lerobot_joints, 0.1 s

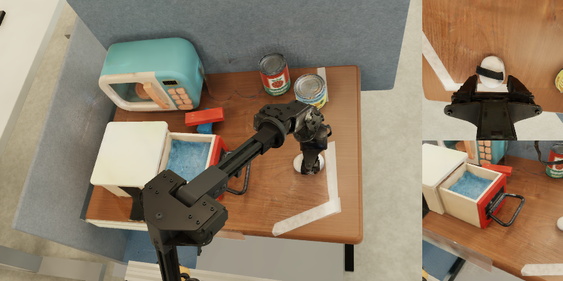R joints -27 23 4 -3 61 54, 322 -170 42, -1 -1 -100, 99 17 -1, 47. Camera 10 -250 744, 41 35 -85, 19 -94 -29
{"j1.pos": -26.5, "j2.pos": 22.7, "j3.pos": 4.1, "j4.pos": -3.0, "j5.pos": 60.6, "j6.pos": 54.2, "grip.pos": 98}

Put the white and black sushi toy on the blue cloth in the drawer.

{"j1.pos": -26.6, "j2.pos": 23.4, "j3.pos": 4.8, "j4.pos": -2.7, "j5.pos": 59.2, "j6.pos": 54.1, "grip.pos": 99}
